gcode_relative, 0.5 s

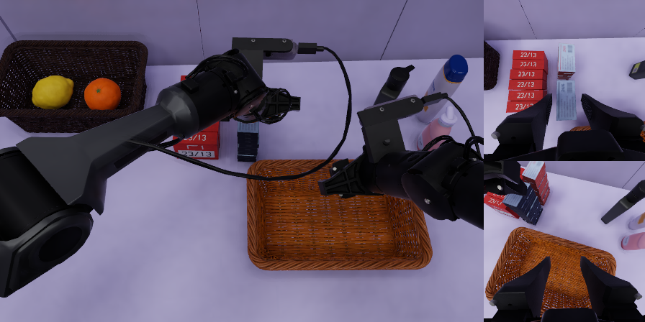R 308 -198 136, 48 16 -86, 30 -95 -1, 53. L 431 -35 130, 45 -4 -89, -6 -100 2, 54. Camera 32 -19 685, 47 -1 -88, -1 -100 0

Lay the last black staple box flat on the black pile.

T1 G91 G1 X0.0 Y0.0 Z0.0 A0.0 B0.0 C0.0 S54.2
T2 G91 G1 X-58.9 Y101.0 Z13.8 A0.1 B-1.1 C-11.2 S53.9
